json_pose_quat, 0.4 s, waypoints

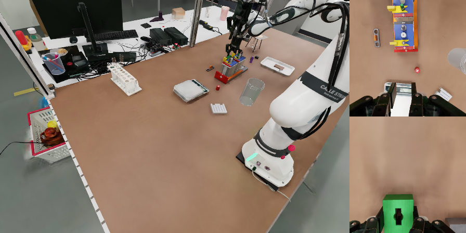R 637 -105 17, 0 1 -100, -100 -5 0, 45. L 480 239 311, 1 -1 -100, -100 -6 -1, 28. Camera 4 1103 672, 47 -47 -75, -64 -76 8
{"right": {"position": [0.637, -0.105, 0.017], "rotation": [0.002, -0.725, 0.689, 0.004], "gripper": 0.045}, "left": {"position": [0.480, 0.239, 0.311], "rotation": [0.001, -0.727, 0.687, -0.006], "gripper": 0.028}}

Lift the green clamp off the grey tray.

{"right": {"position": [0.637, -0.106, 0.019], "rotation": [-0.001, -0.726, 0.688, -0.002], "gripper": 0.006}}
